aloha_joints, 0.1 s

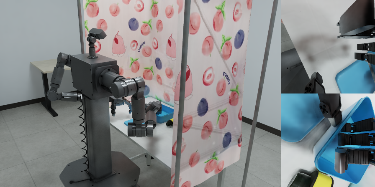R joints -88 91 -141 91 128 14 44, 461 -54 32, 5 13 -99, -98 -16 -7, 0, tips -60 -82 121, -59 -93 117, -31 -92 93, -6 -90 63. L joints 113 95 108 101 -45 -6 -120, 253 109 59, -18 -15 -97, 98 8 -20, 123, tips -62 50 146, -91 186 128, -72 216 121, -11 105 32. Camera -674 -1444 874, 55 76 -34, 81 -59 0
[1.980, 1.651, 1.879, 1.760, -0.779, -0.099, -2.101, 0.95, -0.062, 0.050, 0.146, -0.091, 0.186, 0.128, -0.072, 0.216, 0.121, -0.011, 0.105, 0.032, -1.530, 1.581, -2.454, 1.591, 2.237, 0.243, 0.767, 0.00, -0.060, -0.082, 0.121, -0.059, -0.093, 0.117, -0.031, -0.092, 0.093, -0.006, -0.090, 0.063]

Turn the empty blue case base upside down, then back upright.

[1.979, 1.652, 1.883, 1.753, -0.778, -0.098, -2.101, 0.96, -0.061, 0.050, 0.146, -0.091, 0.186, 0.128, -0.072, 0.216, 0.121, -0.011, 0.105, 0.032, -1.530, 1.581, -2.454, 1.591, 2.237, 0.243, 0.766, 0.00, -0.061, -0.082, 0.121, -0.059, -0.093, 0.117, -0.031, -0.092, 0.093, -0.006, -0.090, 0.064]
